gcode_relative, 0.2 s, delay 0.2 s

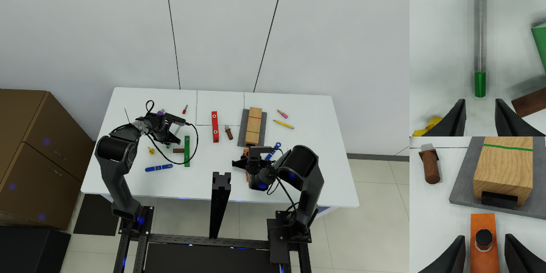R 284 -151 35, 76 3 -64, 4 -100 0, 37. L 330 227 57, 9 -3 -100, -36 -93 0, 27. Camera -179 21 1016, 49 3 -87, 4 -100 -1

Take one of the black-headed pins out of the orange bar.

T1 G91 G1 X0.0 Y0.0 Z0.0 A0.0 B0.0 C0.0 S31.4
T2 G91 G1 X0.0 Y0.0 Z0.0 A0.0 B0.0 C0.0 S27.9
